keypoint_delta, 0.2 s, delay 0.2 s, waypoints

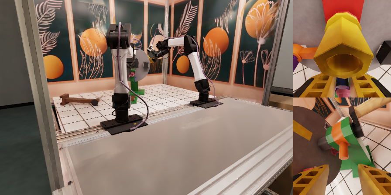R 4 52 1368, -87 43 -24, 1 50 86, 44. L -105 81 1188, 0 26 97, 100 2 -1, 16. Camera 328, 0 26 96, 100 0 0

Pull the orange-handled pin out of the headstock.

R500500500500503504500497496 L500503480486504499516504498
